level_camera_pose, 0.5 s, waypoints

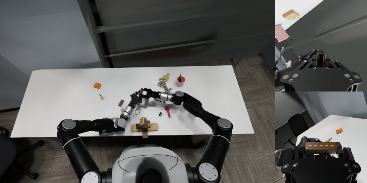R 6 977 458, -97 5 22, 21 50 84, 58. L -5 991 461, 50 6 86, -76 -46 47, 17. Camera 1159, -2 90 43, 100 2 0
R502744365403505522521550584058 L499748365550506586424454547017

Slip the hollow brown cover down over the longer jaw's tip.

R502744365403505522521550584017 L499748365551506586425455548028
